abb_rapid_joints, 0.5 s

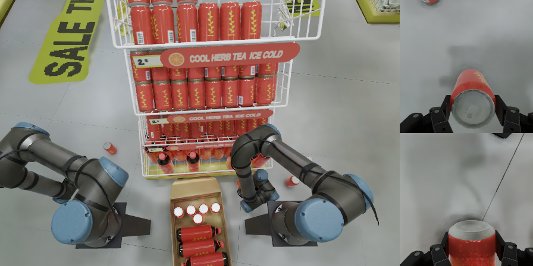R joints -62 -212 -93 32 101 -172, 225 -333 34, -17 14 -97, -33 92 19, 65. L joints -25 -189 -86 6 91 110, 325 747 130, 0 0 -100, -71 -71 0, 65. Camera -28 -9 1564, 42 -1 -91, -1 -100 0
T_ROB_R: MoveAbsJ [-61.7,-212.5,-93.0,32.0,100.9,-172.4], vmax, fine, tool0;
T_ROB_R: g_MoveTo 64.7;
T_ROB_L: MoveAbsJ [-24.9,-188.9,-86.4,6.3,91.0,109.7], vmax, fine, tool0;
T_ROB_L: g_MoveTo 65.1;

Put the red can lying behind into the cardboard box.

T_ROB_R: MoveAbsJ [-70.8,-206.3,-103.1,30.8,107.9,-188.9], vmax, fine, tool0;
T_ROB_R: g_MoveTo 44.7;
T_ROB_L: MoveAbsJ [-24.9,-185.7,-90.0,6.7,91.0,109.7], vmax, fine, tool0;
T_ROB_L: g_MoveTo 45.4;
